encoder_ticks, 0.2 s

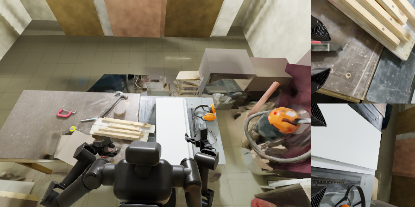R joints 22 -12 -30 -153 2 72 46, 372 -336 188, 78 21 -59, 26 -97 0, 105. L joints 42 48 16 -139 -4 42 -56, 256 266 55, 22 -45 -87, -90 -43 0, 52. Camera -148 -43 1357, 55 -1 -83, 2 -100 2
2299,1911,1707,304,2074,2863,2571,105,2524,2592,2226,462,2008,2531,1409,52

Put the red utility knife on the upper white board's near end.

2299,1911,1707,304,2074,2863,2571,105,2550,2587,2269,472,2014,2501,1391,52
